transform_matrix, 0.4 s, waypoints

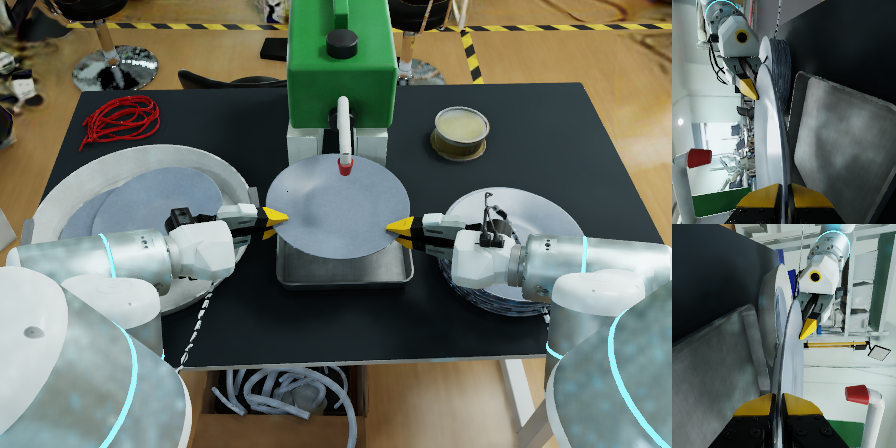R 634 -78 114, 32 92 -24, 13 20 97, 3. L 655 109 117, 43 -85 -31, -13 28 -95, 4. Camera 57 38 845, 63 -2 -78, -2 -100 1
right matrix: -0.940 0.130 0.317 0.634 0.338 0.205 0.919 -0.078 0.055 0.970 -0.236 0.114; gripper: 0.003
left matrix: -0.894 -0.130 0.428 0.655 -0.447 0.282 -0.849 0.109 -0.011 -0.950 -0.311 0.117; gripper: 0.004

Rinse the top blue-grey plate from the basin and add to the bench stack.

right matrix: -0.938 0.132 0.321 0.636 0.343 0.205 0.917 -0.088 0.055 0.970 -0.238 0.114; gripper: 0.000
left matrix: -0.899 -0.131 0.417 0.651 -0.437 0.279 -0.855 0.099 -0.004 -0.951 -0.309 0.115; gripper: 0.000
